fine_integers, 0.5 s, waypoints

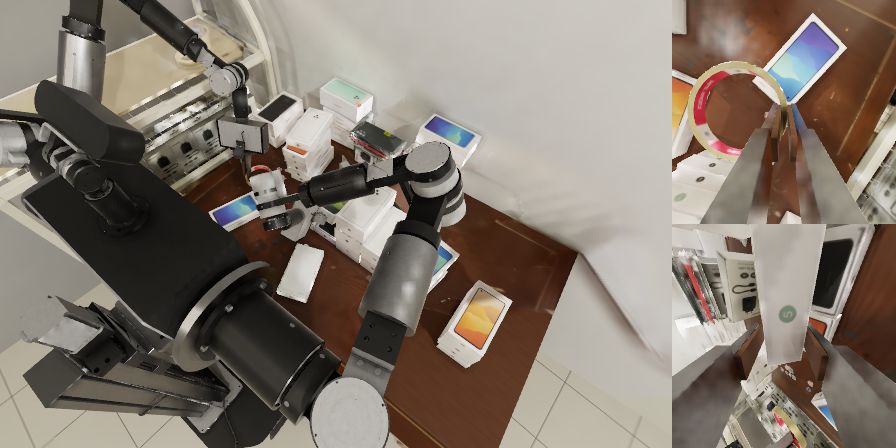R 386 -48 128, 66 20 -72, -74 -2 -68, 35. L 356 220 137, -31 -14 -94, -40 91 0, 6. Camera -21 -430 918, 42 33 -85, 61 -79 0
38556,-4772,12792,-18115,16410,-5079,3455,35593,22015,13718,5784,-27389,975,587

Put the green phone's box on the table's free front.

39461,-4820,17803,-18101,16380,-5116,0,35599,22012,13721,5802,-27381,995,0
